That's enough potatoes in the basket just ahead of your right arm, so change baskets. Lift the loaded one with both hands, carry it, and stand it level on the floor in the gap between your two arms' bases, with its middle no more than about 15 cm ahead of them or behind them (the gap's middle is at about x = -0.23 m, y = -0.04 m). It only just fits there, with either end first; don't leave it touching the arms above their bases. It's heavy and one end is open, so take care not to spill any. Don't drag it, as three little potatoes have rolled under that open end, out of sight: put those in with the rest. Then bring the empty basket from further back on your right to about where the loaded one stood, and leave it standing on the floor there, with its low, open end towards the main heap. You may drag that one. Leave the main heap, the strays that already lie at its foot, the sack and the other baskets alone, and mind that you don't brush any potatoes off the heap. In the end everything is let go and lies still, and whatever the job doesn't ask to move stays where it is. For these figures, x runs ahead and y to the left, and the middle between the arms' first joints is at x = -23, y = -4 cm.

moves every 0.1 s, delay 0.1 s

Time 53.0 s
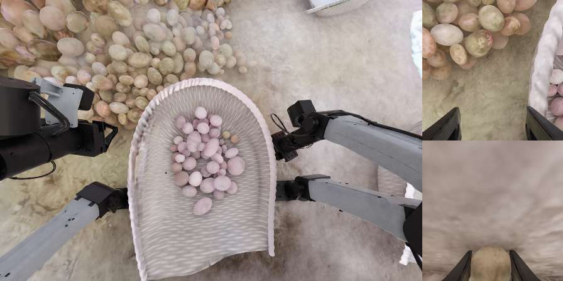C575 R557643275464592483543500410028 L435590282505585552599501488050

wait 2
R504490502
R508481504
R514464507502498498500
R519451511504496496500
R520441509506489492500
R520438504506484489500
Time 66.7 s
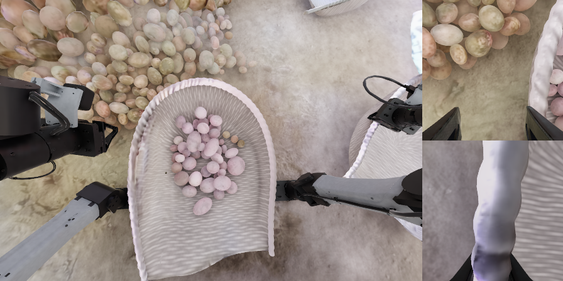C575 R642614305522591534583501444021 L435590282505585552599501488050

R498488568506517496490
R498487569506516495490
R496486568506516495490
R495486568506516495490
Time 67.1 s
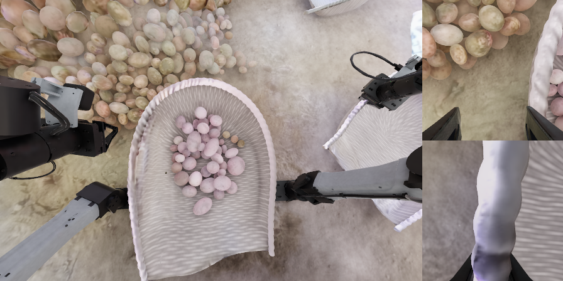C575 R639615324528591529572500431021 L435590282505585552599501488050

R496485567506516495490
R497484566505517494490
R498483565505519494490
R499484559505518494490
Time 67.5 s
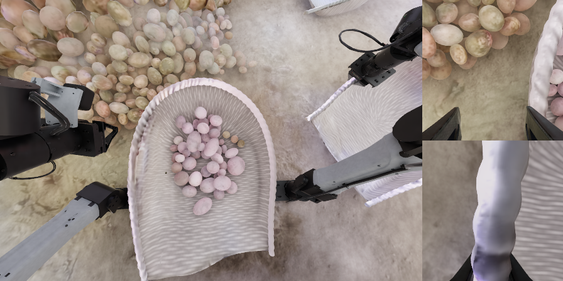C575 R634615344531592525562500422021 L435590282505585552599501488050

R501484552505518493490
R504485539504516493490
R507485532504515493490
R509485523503513493490
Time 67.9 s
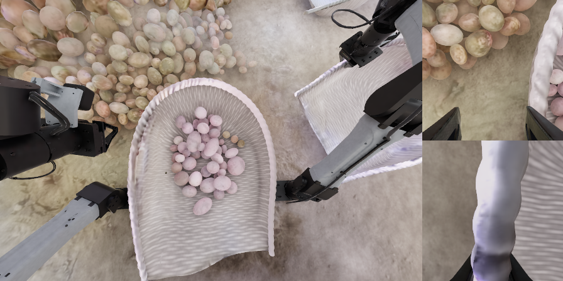C575 R631615360534592521552500414020 L435590282505585552599501488050

R510485518503511493490
R510485513503509492490
R509486509503508492490
R509486507503507492490
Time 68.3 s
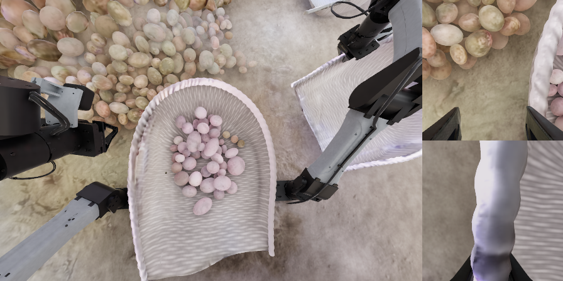C575 R631614366535592519546500411020 L435590282505585552599501488050

R510486507504507492490
R511487506504506491490
R512487505504506491490
R512487505504506491490
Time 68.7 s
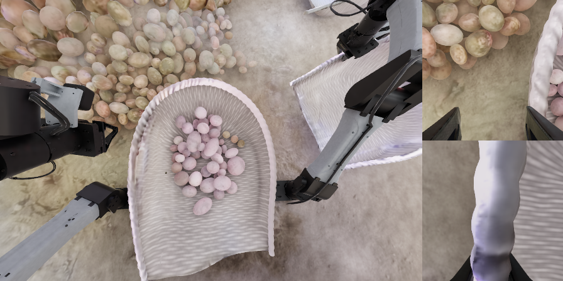C575 R630614366535592518545500411020 L435590282505585552599501488050

R513487505504506491490
R513487505504505491490
R513487505504505491490
R512488505504504492490
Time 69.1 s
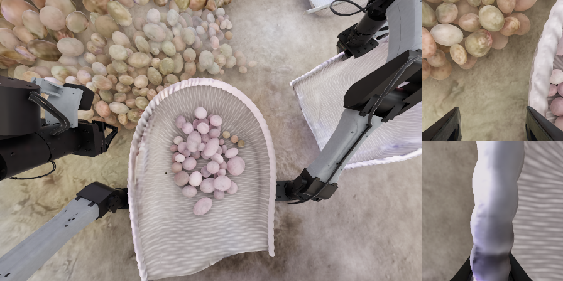C575 R630614366536592517543500410020 L435590282505585552599501488050

R511489505503503493490
R510492504502501494490
R507495503501500495490
R504498501500498497490
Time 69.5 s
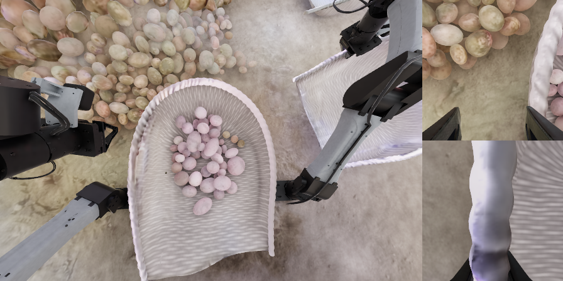C575 R632611367541589518539501408020 L435590282505585552599501488050

R503499501500498498490
R502499501499497498490
R501499500
R501498500
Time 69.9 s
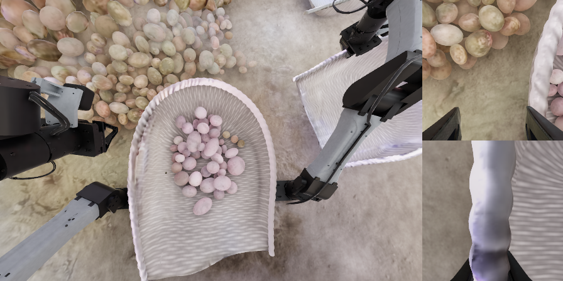C575 R633612368543589518538501408020 L435590282505585552599501488050

R501498500
R501496499
R501496499
R501496499
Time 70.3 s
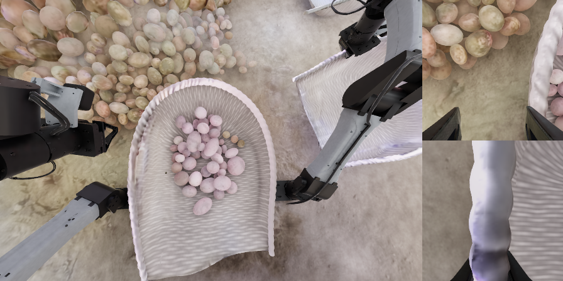C575 R633612368543588518539500408020 L435590282505585552599501488050

R500496499
R499497498
R499497498
R498497498
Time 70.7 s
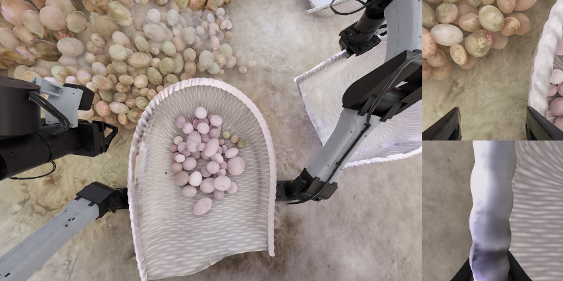C575 R633612368544588519541499409020 L435590282505585552599501488050

R498497499
R498504499
R499510499
R499515499
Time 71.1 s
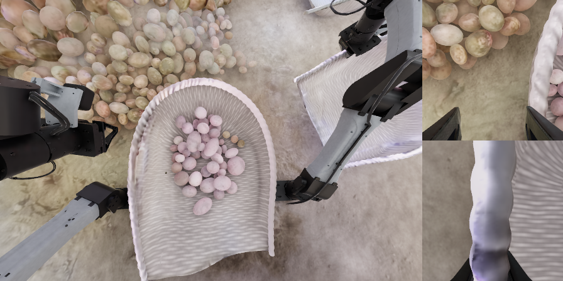C575 R633612368544588519541499409020 L435590282505585552599501488050

R500519501
R501518502
R503517503501503502490
R503515503501503503526
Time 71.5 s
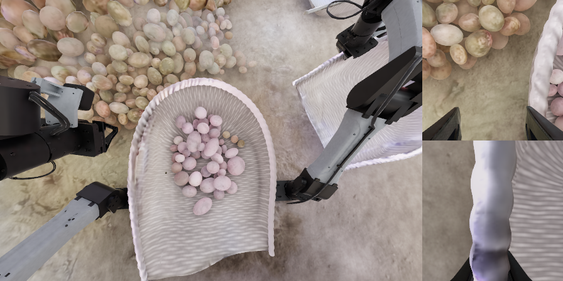C575 R632613367544588519543498410020 L435590282505585552599501488050

R503514502501503503526
R502514502501504503522
R498516498500505505500
R496518497499505506500
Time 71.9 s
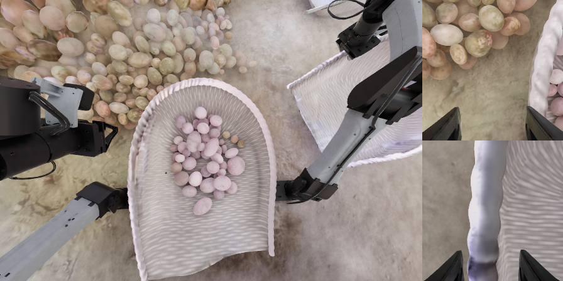C575 R634612369546586522545499411045 L435590282505585552599501488050

R495518496499504506500
R492508495498503506521
R489498495498502505521
R487479495500499504511
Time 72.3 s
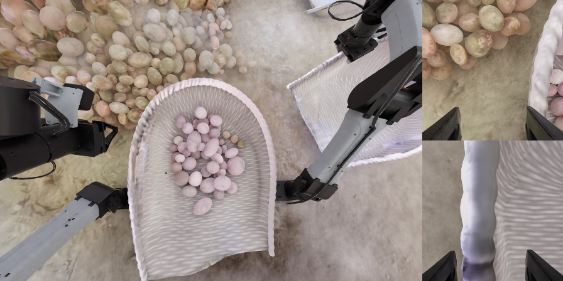C575 R633614368545587520541500409060 L435590282505585552599501488050

R486469495501496505500
R492471491501493507500
R497471488501491508500
R507478478499490508500
